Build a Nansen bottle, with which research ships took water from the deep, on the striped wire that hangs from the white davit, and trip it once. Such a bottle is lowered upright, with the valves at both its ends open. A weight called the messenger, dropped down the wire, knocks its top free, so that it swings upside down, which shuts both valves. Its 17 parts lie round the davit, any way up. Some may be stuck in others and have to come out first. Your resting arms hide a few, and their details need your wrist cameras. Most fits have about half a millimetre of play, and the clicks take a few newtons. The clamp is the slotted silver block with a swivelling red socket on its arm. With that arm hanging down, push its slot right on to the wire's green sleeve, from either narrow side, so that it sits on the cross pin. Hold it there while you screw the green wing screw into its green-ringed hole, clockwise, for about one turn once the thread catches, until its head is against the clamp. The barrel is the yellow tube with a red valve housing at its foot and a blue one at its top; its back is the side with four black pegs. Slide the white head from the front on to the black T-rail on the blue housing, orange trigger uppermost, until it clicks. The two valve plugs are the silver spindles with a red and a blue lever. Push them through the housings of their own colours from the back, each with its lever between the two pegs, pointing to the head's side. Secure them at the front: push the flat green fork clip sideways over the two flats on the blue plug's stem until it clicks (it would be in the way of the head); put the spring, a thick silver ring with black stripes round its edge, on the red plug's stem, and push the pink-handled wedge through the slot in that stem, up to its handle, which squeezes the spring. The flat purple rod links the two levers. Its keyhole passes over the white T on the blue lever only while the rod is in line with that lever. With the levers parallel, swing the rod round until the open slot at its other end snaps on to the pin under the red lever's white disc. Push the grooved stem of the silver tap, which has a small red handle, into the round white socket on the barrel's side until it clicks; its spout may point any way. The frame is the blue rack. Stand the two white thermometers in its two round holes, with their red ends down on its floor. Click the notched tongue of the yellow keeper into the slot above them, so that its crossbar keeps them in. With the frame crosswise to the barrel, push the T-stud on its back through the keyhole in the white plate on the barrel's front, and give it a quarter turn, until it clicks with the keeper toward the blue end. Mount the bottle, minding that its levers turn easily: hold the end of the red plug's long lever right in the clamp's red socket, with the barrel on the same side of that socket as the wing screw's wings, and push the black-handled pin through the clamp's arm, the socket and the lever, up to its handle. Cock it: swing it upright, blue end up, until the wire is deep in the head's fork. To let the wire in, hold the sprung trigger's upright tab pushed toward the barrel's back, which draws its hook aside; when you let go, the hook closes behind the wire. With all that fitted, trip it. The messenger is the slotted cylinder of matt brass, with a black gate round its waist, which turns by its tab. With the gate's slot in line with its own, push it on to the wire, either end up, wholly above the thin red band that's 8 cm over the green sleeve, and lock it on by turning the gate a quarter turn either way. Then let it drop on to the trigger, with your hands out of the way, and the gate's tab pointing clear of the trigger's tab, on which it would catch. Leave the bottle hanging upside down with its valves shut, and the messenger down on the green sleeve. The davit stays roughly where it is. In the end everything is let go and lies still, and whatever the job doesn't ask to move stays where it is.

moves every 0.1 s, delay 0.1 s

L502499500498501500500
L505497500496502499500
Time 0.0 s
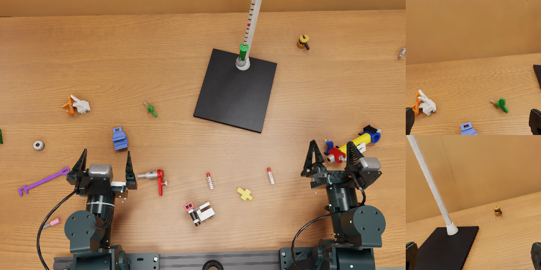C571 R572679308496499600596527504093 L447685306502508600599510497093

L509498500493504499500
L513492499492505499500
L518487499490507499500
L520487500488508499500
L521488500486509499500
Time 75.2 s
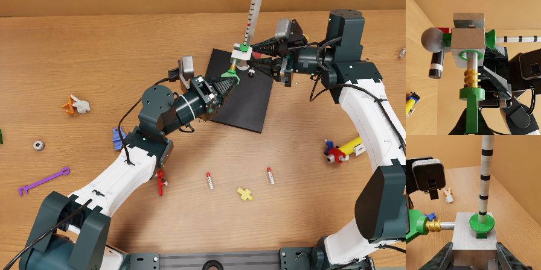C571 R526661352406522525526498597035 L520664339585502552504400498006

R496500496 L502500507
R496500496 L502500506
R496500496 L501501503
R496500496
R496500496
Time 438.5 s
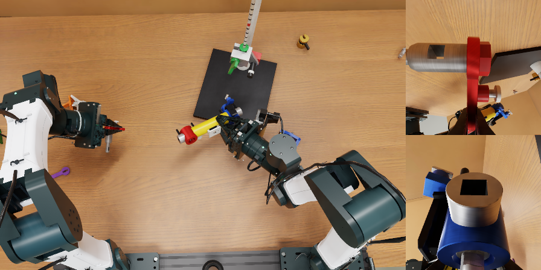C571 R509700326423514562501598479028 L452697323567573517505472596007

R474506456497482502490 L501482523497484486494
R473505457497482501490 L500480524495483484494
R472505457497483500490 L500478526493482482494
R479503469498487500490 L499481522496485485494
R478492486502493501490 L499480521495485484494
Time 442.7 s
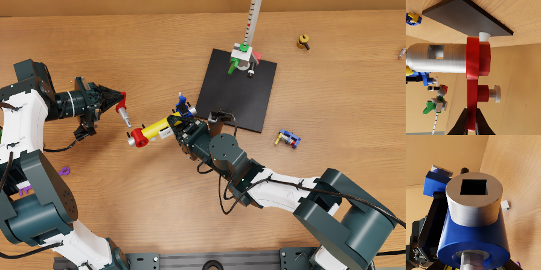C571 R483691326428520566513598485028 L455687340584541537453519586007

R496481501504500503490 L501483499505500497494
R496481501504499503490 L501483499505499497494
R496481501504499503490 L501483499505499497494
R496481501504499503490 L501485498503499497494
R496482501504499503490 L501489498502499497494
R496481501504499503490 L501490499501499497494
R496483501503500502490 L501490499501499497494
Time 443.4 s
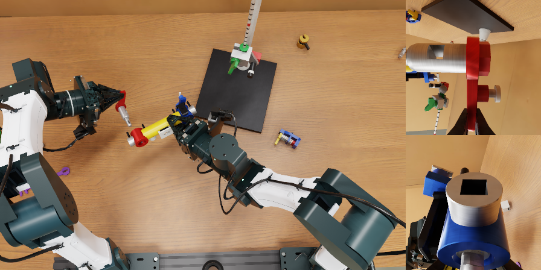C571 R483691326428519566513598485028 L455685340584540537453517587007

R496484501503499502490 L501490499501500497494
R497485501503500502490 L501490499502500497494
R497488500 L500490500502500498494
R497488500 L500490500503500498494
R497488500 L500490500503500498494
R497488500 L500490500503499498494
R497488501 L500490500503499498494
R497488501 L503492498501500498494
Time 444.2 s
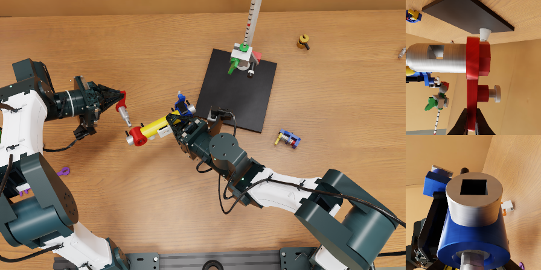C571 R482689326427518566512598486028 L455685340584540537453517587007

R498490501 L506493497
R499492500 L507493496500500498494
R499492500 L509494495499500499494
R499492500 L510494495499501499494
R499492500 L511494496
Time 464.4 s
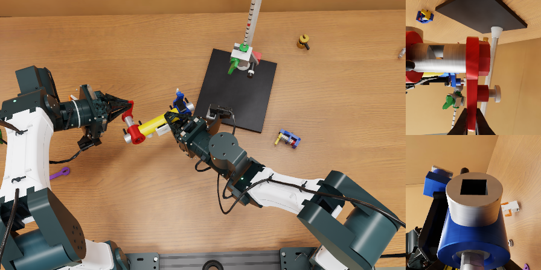C571 R482687326427516567511599488028 L461679331583543537453515587007

hold
hold
L502500497
L503500494500499500494
L503499494
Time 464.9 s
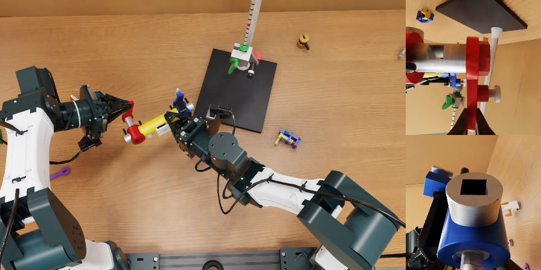C571 R481687326427516567511599488028 L461679330582542538453515587007

L504499493499498500494
L504500493
L504500493
L503501496
L502501499
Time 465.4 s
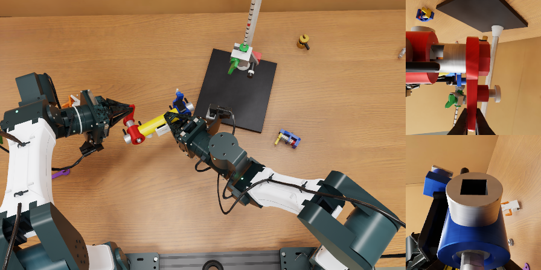C571 R481687326427516566511599488028 L462678328582542539451515586007

L502501499
L502501499
L502501499
L502501499
L502501500
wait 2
L501501497500500500494
L502500494501500499494
L502500494
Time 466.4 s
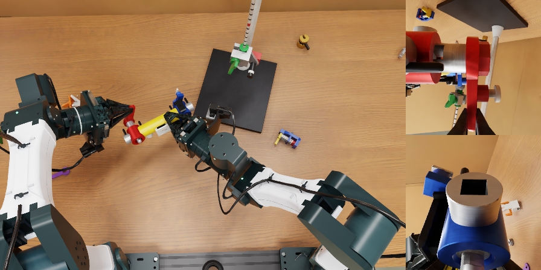C571 R481687326427516566511599488028 L463678327582542540451515586007

L503500494
L504500493500501498494
L504500493499501497494
L504500494499501497494
L504499495499501497494
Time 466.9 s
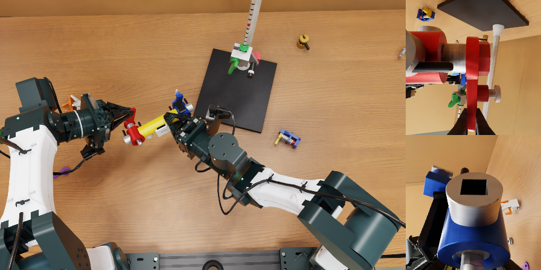C571 R481687326427516566511599488028 L463678326581541541450513586007

L504499495499501497494
L503499496499501497494
L503499496499501497494
L504499496499501497494
L504499496499501497494
L503499496499501497494
L503499496499501497494
L504499496499501497494
L504499496499501497494
L503499496499501497494
L503499496499501497494
L504499496499501497494
L504499496499502497494
L504499496499501497494
R502499503 L503499497498502496494
R504500506500502500490 L504499496497502495494
R505500507 L504499497497503495494
R507500509500504500490 L504499498496503494494
R508500511500506500490 L504500498495503493494
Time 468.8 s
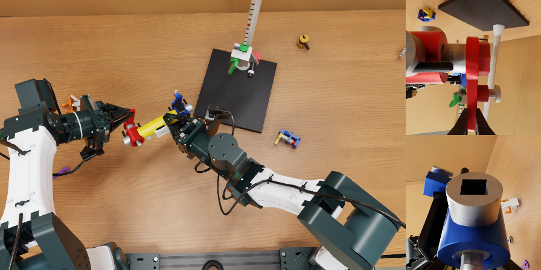C571 R481687325427516566511599488028 L463678324583540539452516586007

R508500510500505500490 L502500502497502495494
R507500509500504500490 L501500502498502497494
R506500509500504500490 L500500502498501498494
R506500509500504500490 L500500502
R506500509500503500490 L500500502
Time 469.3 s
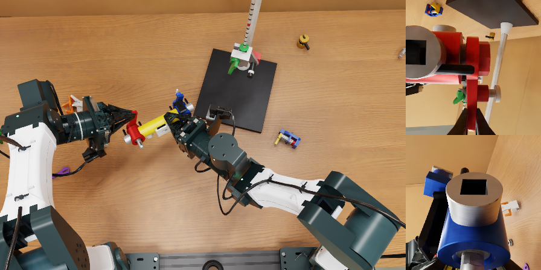C571 R481687326427516567511599488028 L464678324585538537454518587007

R506500509500503500490 L500500502
R506500508500503500490 L500500502
R506500509500503500490 L500500502
R506500509500503500490 L500500502
R506500508500503500490
R505500508
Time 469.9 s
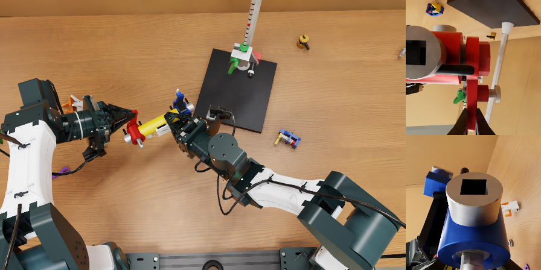C571 R482687326428516567511599488028 L464678324585538537454518587007

R505500508
R505500508
R505500508
R505500508
R505500507
R505499507
R504499507
R504500507
R504500506
R504500506
R504500507
R504499506
R504500506
R504500506
R504499506 L502500498
R504500506 L504500495499501501494
R504500506 L505500494
R504500507 L505499492
R504500507 L506499490500501502494
R504499507 L506499490
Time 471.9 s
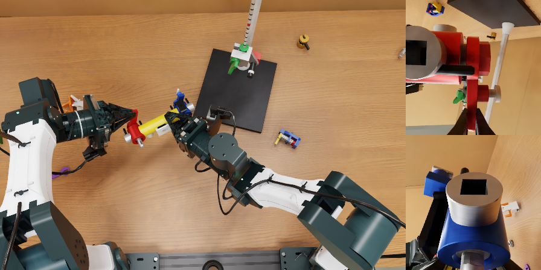C571 R482687326428516567510599487028 L464677324585538536454519587007

R505500507 L506499490
R505500507501503499490 L506499491
R506500508501503499490 L506499491
R506500508501503499490 L506499491
R506500508501503499490 L506499491
R506500508501503499490 L506499492
R506500508501503499490 L506499492
R506500508501503499490 L506499492
R507500510501504499490 L508499491
R509500511501505499490 L509498490
R510501513501507499490 L510498489500501499494
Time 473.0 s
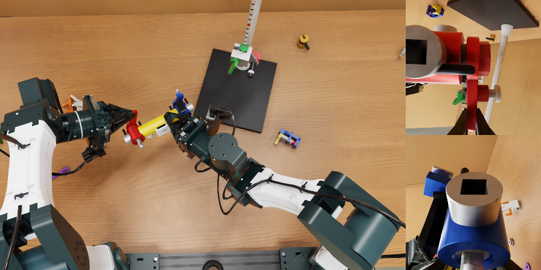C571 R481687326427516566510599487028 L464677324584540536454519586007

R512501515501508498490 L511498489
R512501515501508498490 L510498490
R511500515501508499490 L510498491
R511500515501508499490 L509498491
R511500515501508499490 L509498491
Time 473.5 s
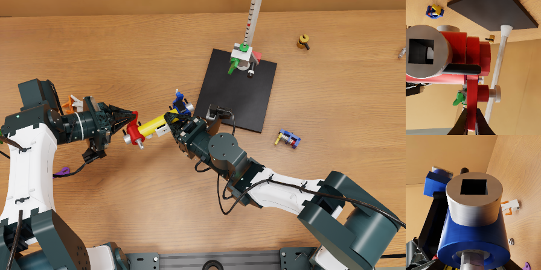C571 R481687326427516566510599487028 L464677324584540537453519586007

R511500515501508499490 L509498491
R511500515501508499490 L509498491
R511500515501508499490 L509498491
R511500515501508499490 L509498491
R508502505500504499490 L503498497500500500494
R506503495499501500490 L496499503500499501494
R504502494499499500490 L496499504
R501501492499498501490 L495500505500499502494
R501502493 L496501504500499502524
R501502494 L497501503500499502524
R500502493 L497500501502500502516
R495502489500494499490 L496499500505501503500
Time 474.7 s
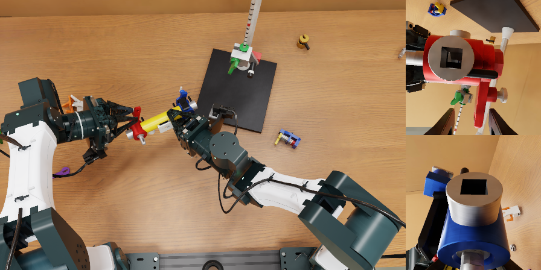C571 R484687328431516571509599486028 L465677323584540536452526584029

R492502486500493499490 L493497500507502503500
R491501486500492500490 L490494500509502503500
R491501486500492500490 L487492501511502503500
R490501485500491500490 L485491501512502504500
R490502486500491500490 L483493500512503506500
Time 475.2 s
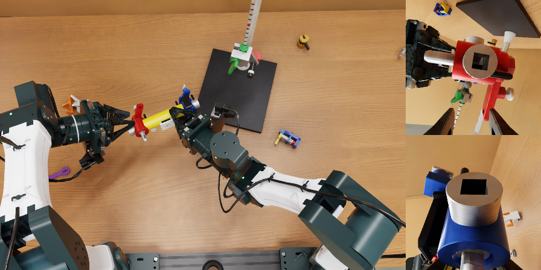C571 R484687329432516572509599487028 L462676320585540535452531582029

R489502486500491500490 L481496499512504508500
R489501486500491500490 L480502498514505512500
R489501486500491500490 L479507498516506515500
R489501486500491500490 L479517492516507520500
R489501486500491500490 L479524488515509524500
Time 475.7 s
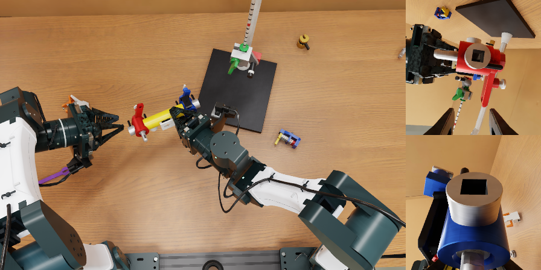C571 R484687329433516572509599487028 L456676318583544535451525583029

R489501487500491500490 L477531486514510528500
R489501487499491500490 L475535485514512530500
R490501488499492500490 L472535484513513532500
R491501489499493500490 L470535483511514532500
R491501490499493500490 L468534482510515533526
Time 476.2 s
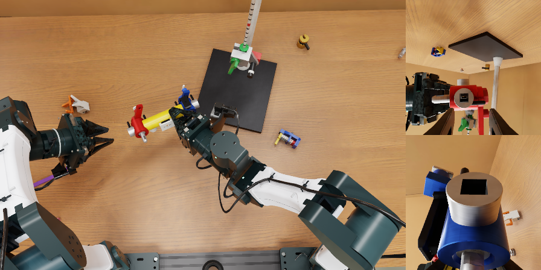C571 R484687329432516571510599487028 L448687313571562532454507589029

R491501490499494500490 L466533481509516533526
R491501490499494500490 L464532479507517533512
R491501490499494500490 L463531478506518533500
R491501490499493500490 L462530477504519533500
R491501490499493500490 L461528475503519532500
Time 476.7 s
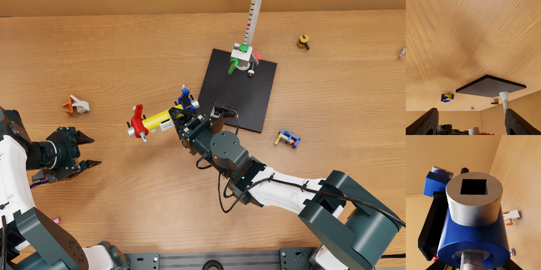C571 R484687329431516571510599487028 L437698305552581525467492594055

R493501492500494500490 L460526474501520532500
R493501492500495500490 L459524473499520531500
R494501493500496500490 L458522471497521531500
R494501493500496500490 L458520471496521530500
R494501493499496500490 L467515477497518524500
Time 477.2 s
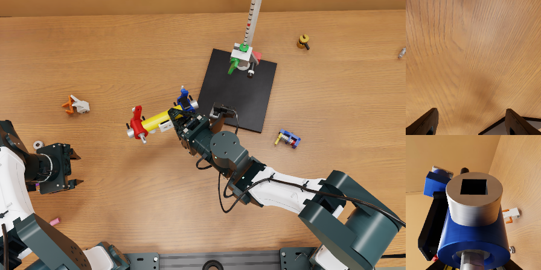C571 R484687328431516570510599487028 L425706296530594515486489598055

R494501493499496500490 L470511479496517521500
R494501494500496500490 L472509480496516520500
R494501494499496500490 L472508481496516519500
R494501494499496500490 L476506485497514516500
R494501494499496500490 L478505487497513515500
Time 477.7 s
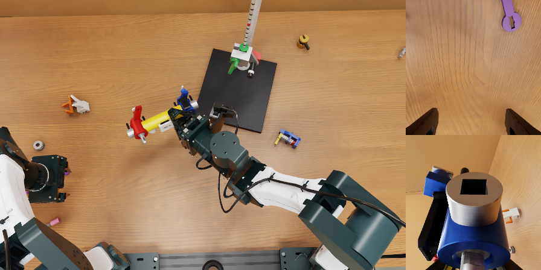C571 R484687328431516570510599487028 L418709290517598506498494600055

R494501494500496500490 L480505488497512514500
R494501494500496500490 L481504488498511513500
R494501494499496500490 L481503489498511512500
R494500494499496500490 L482502490498510511500
R494501494499496500490 L483502490498510511500
